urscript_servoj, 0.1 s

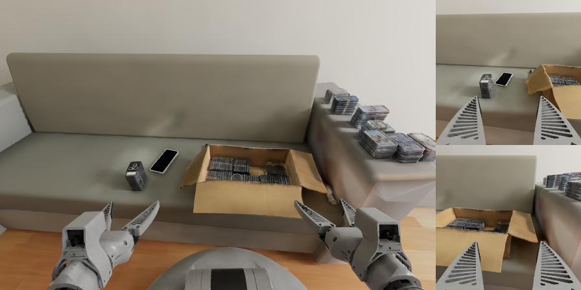R joints -126 7 8 -162 2 -18 8, 337 -269 179, 92 -2 -38, -2 -100 2, 119. L joints 128 -4 -7 -163 -4 17 -5, 333 261 188, 93 1 -38, 2 -100 0, 119. Base. Camera 43 24 629, 79 0 -61, -1 -100 -1
servoj([-2.2008, 0.1163, 0.1419, -2.8272, 0.0362, -0.3133, 0.1445]) # right
rq_move(3) # right
servoj([2.2403, -0.0734, -0.1276, -2.8492, -0.0757, 0.2946, -0.0950]) # left
rq_move(3) # left
set_base([0.000, 0.000, 0.0000])

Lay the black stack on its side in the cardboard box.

set_base([0.004, -0.003, 0.0003])
